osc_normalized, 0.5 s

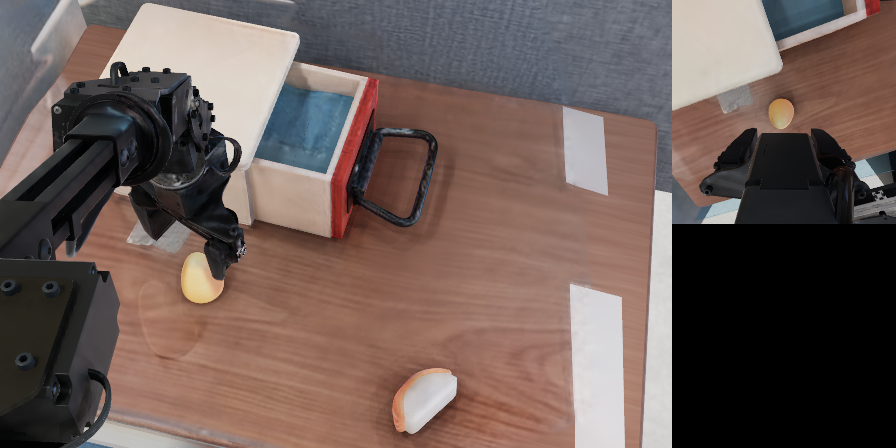R 297 65 81, 1 1 -100, -35 -94 -2, 51. Camera 13 -118 612, 51 13 -85, 25 -97 0

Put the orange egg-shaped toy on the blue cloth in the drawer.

[0.001, 0.001, -0.008, 0.000, 0.000, 0.000, -1.00]
